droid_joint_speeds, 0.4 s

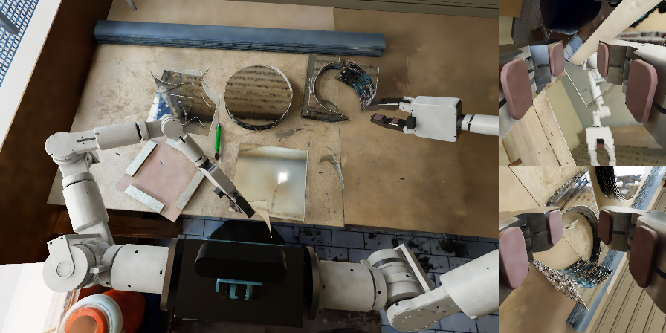R joints 50 53 -76 -63 12 -61 11, 623 -458 198, 44 63 -64, 40 50 77, 51. L joints -4 61 16 -95 39 -61 -7, 218 7 35, -46 -58 -67, 45 49 -74, 51. Camera 68 -9 1088, 31 2 -95, 8 -100 1

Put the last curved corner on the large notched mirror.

[0.00, 0.00, 0.00, 0.00, 0.00, 0.00, 0.00, 0.50, 0.05, -0.07, -0.10, -0.07, 0.08, -0.07, -0.07, 0.50]
